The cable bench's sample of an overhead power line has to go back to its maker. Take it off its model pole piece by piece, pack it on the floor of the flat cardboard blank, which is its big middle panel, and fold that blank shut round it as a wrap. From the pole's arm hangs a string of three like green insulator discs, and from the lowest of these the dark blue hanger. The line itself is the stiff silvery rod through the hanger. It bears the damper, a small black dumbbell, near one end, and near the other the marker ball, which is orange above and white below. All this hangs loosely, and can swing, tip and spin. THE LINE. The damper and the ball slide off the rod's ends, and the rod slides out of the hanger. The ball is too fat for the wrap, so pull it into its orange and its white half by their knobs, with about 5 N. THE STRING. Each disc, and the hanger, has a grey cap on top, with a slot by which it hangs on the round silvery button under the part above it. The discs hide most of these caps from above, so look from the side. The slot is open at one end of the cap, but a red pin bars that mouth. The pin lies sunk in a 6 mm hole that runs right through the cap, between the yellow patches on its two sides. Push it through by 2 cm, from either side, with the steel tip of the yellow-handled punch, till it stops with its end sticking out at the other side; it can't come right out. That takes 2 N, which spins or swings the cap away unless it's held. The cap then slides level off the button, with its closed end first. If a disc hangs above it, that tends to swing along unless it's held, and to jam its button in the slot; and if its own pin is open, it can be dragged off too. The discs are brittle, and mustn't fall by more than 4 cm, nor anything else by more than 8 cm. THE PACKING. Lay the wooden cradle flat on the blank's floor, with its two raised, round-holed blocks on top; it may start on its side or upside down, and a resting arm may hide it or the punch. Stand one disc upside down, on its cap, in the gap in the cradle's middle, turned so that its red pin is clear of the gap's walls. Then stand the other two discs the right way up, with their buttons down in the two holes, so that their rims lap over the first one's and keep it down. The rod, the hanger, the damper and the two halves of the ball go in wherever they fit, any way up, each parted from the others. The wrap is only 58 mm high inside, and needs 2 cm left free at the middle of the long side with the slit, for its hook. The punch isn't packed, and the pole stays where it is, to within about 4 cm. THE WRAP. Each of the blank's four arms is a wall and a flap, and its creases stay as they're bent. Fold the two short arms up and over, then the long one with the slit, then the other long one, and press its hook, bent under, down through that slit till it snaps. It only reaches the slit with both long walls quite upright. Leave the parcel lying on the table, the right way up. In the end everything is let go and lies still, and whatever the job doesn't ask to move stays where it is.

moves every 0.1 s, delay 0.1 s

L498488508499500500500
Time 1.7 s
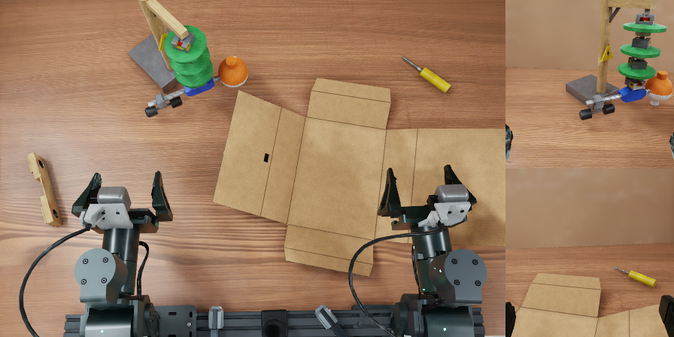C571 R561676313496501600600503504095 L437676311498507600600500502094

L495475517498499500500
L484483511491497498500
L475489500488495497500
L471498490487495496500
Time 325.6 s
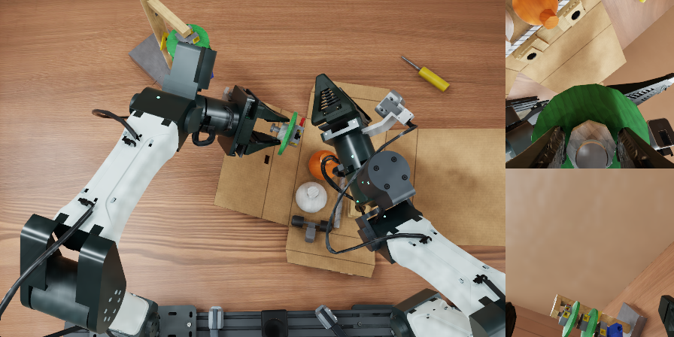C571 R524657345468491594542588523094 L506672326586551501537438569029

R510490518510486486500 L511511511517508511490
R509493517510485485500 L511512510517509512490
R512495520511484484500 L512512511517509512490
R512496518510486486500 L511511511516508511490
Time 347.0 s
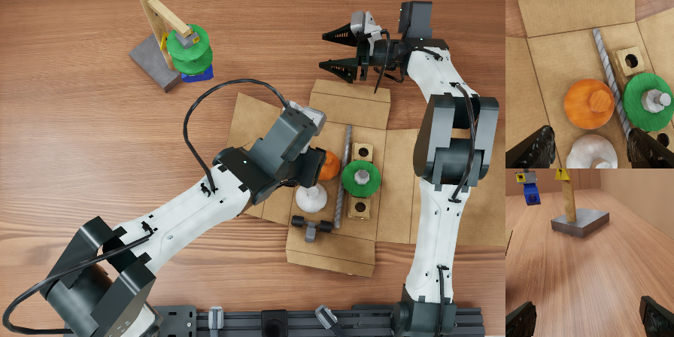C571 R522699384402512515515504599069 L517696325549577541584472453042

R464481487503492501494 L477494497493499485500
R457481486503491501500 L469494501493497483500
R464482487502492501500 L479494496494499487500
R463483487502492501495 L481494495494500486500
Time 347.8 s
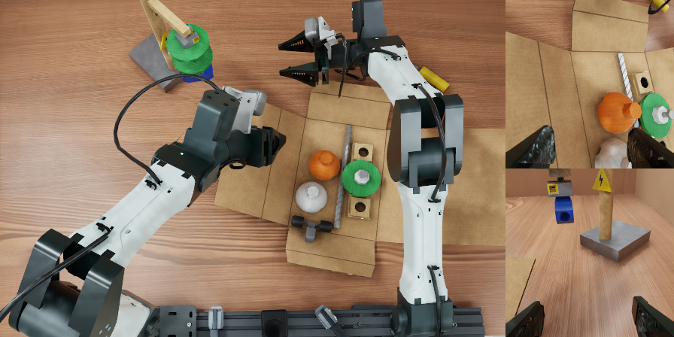C571 R500695377401512499499500600059 L500693333562566542578450464042

R463498489499492500494 L481492495494500484500
R456502488500491500500 L473491499494499482500
R464503488499493500500 L482493495494500486500
R463502488498494500500 L483493494494501485500
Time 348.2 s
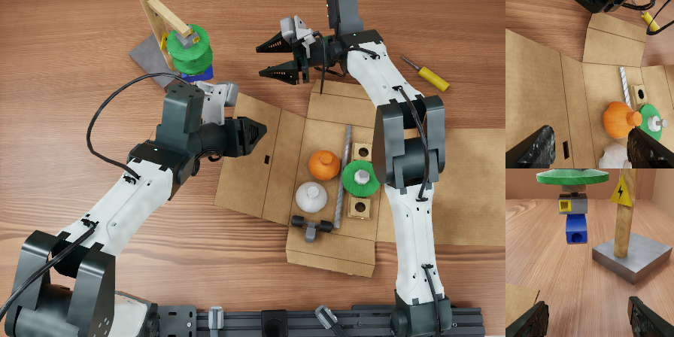C571 R489694374401511490490499600054 L491691337567560544573439469042

R463500491498495500500 L479493496494500483500
R461503490495496499500 L473494499493499482500
R470505491494497498500 L471497499492499480500
R482506494492499497500 L471499499491500479500
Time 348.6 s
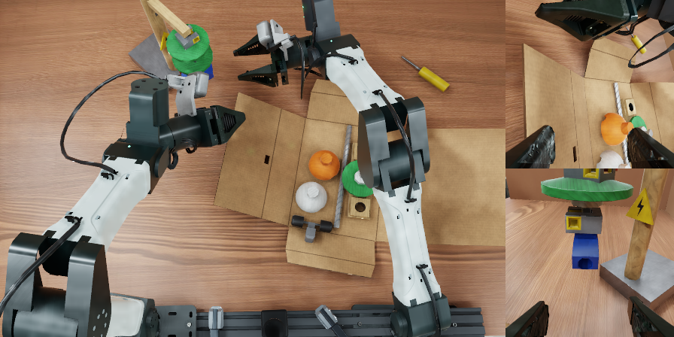C571 R478693372402510485484495599054 L482687341573550547566430473042

R493506498494500498500 L475501497490500480500
R497505501496501498500 L476500497490501480500
R497503501497501498500 L475496499491500478500
R497502501498501498500 L476495499492500480500
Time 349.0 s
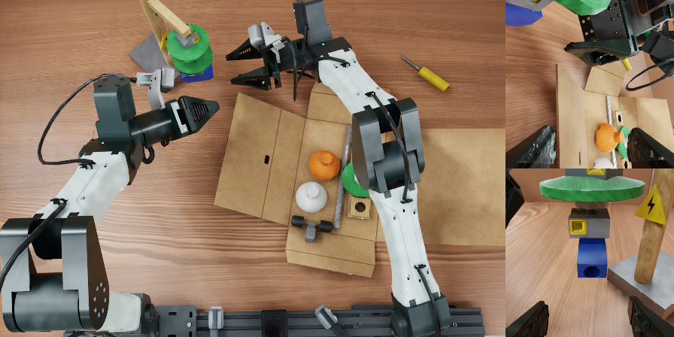C571 R476693370402510483483499599054 L470686346577540550555419480042

R497502501 L475493501491500479500
R496502501 L474491503492500478500
R497502501 L475490504493500480500
R497502501 L476488508492500479500
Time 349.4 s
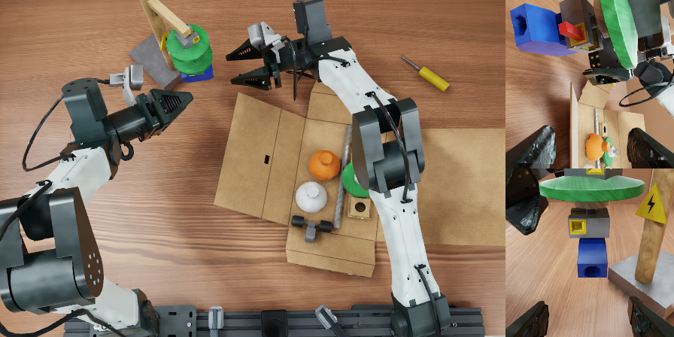C571 R476693370402510483483499599054 L459686350580528553541410487042

R496502501 L476487513492500478500
R497502501 L478489512491500479500
R497502501 L482493511488501480492
R496502501 L487494511488502481492
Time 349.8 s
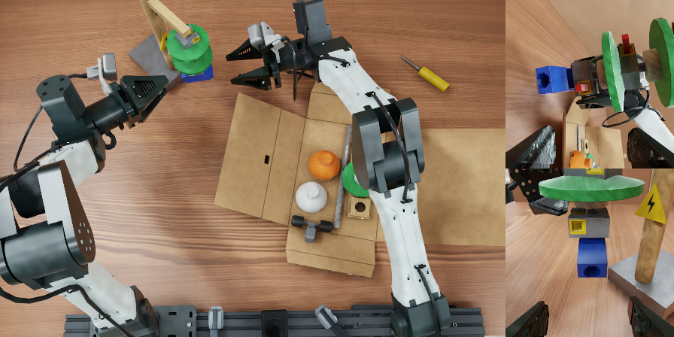C571 R476694370402510483483499599054 L449682358580515558527404487040

R496502501 L489495511488501483495
R497502501 L490498508487501485500
R497502501 L492498506488501487500
R496502501 L494498503491502490500
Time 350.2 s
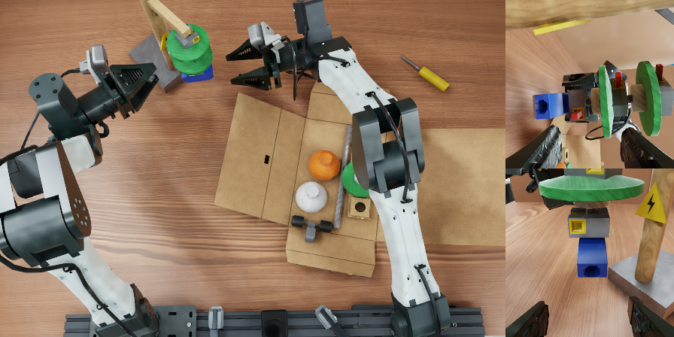C571 R476694370402510483483499599054 L445680363581507559514401492034

R497502501 L499499502493502491500
R497502501 L503499502494502492500
R496502501 L505501502493502492500
R497502501 L507501503493501493500
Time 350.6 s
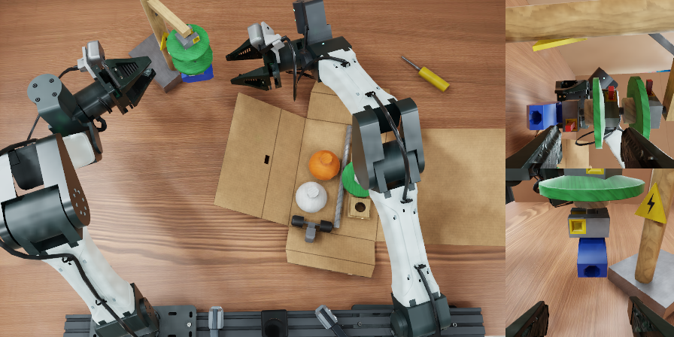C571 R476694370402510483483499599054 L443679366581503559507400494034

R497502501 L508500504494501493500
R497502501 L508500504495501494500
R496502501 L507501502495501496500
R496502501 L505502500496501497500
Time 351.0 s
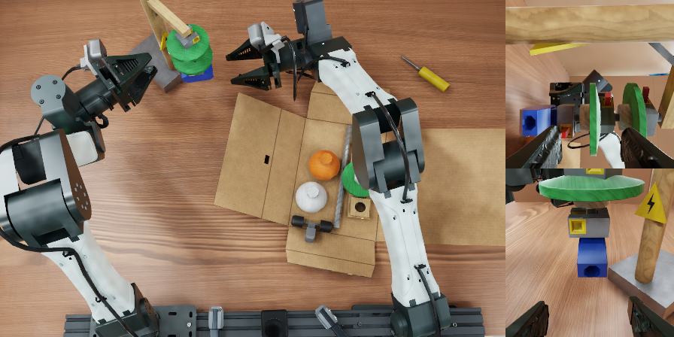C571 R476694370402511483483499599054 L444679367580500559503400497034

R497502501 L505500499497501498500
R497502500 L505500499498501498500
R497502500 L505500499
R497503500 L505501498
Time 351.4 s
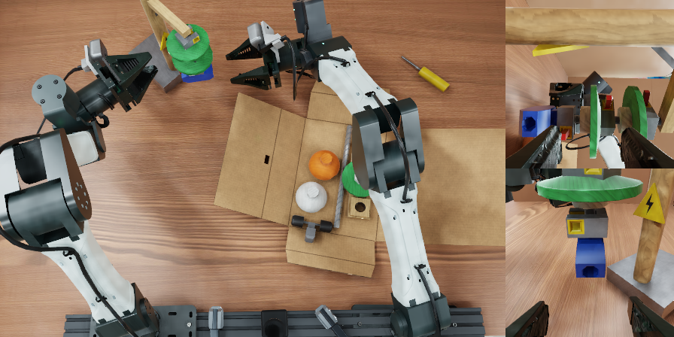C571 R476693371402511484484499599054 L444679368580501560501400499034

R497503500 L505501498
R497503500 L505502498
R497502500 L505502498
R497502500 L505502498
R497502500 L505502498
R497502500 L505502498
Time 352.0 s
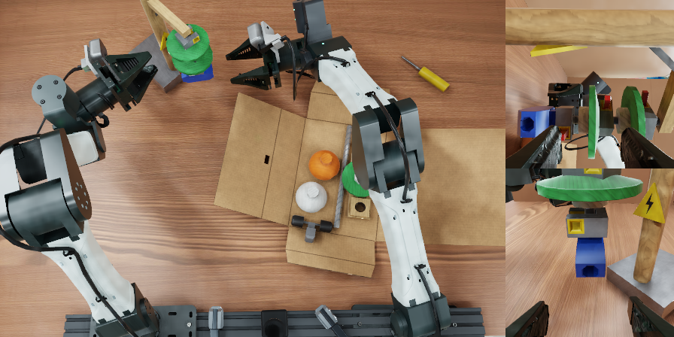C571 R476694371402511484484499599054 L444679368580500560501400499034

R497502500 L505502498
R497502500 L503502498
R497502500 L502502498
R497502500 L501502498
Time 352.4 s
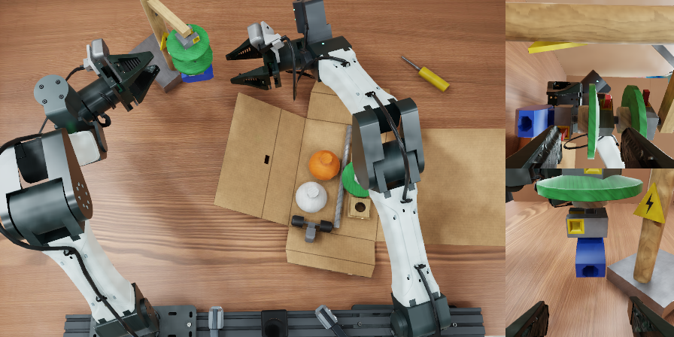C571 R476694371402511484484499599054 L445679368580500559500400499034

R497502500 L501502498
R497502499 L501502498
R497501499 L501502498
R497501498 L501502498
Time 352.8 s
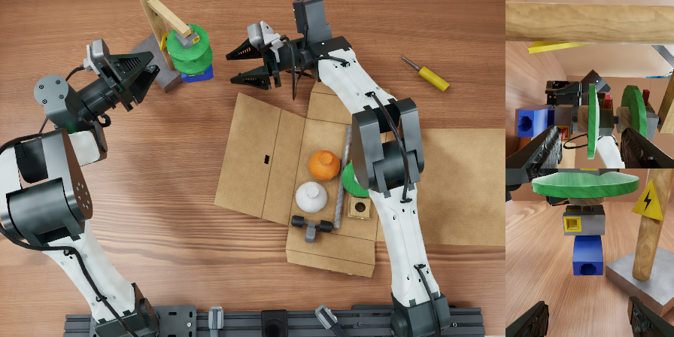C571 R476694371402511484484500599054 L445678368580500559500400500034

R497500498 L501502498
R498500498 L501502498
R498501498 L501502499
R497500498 L501502499
R497500498 L501502499
R491500497 L507501498499502500500
R485499496 L513501498499503500500
R480500495499500498500 L518500498499504500500
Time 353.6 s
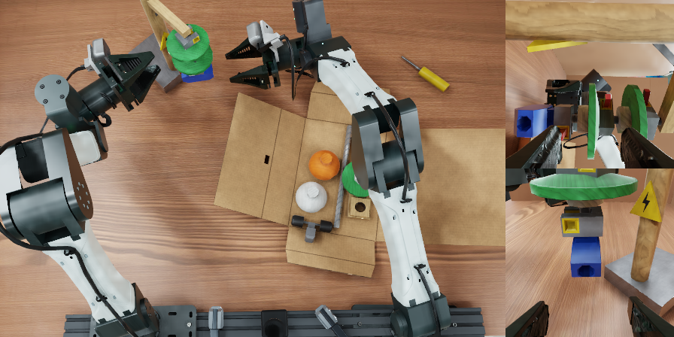C571 R476694371402511485485499599054 L445678368581500559500400499034

R479503493496500497500 L519499498500505500500
R481503494497501497500 L517499498500504500500
R484502496498501498500 L514498498500503499500
R488503497498501498500 L511498498
